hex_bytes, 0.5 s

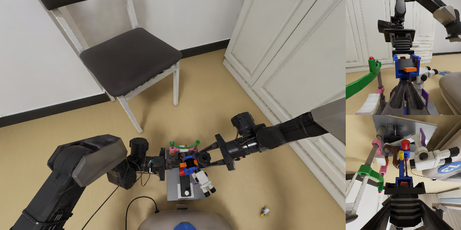R 112 483 104, -85 50 -17, 20 -1 -98, 42. L 30 554 95, 98 19 1, 1 -1 -100, 2. Camera 823, 0 86 51, 100 0 0

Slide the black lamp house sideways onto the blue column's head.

8017EE8167FA804802B98800800800800800800FBA
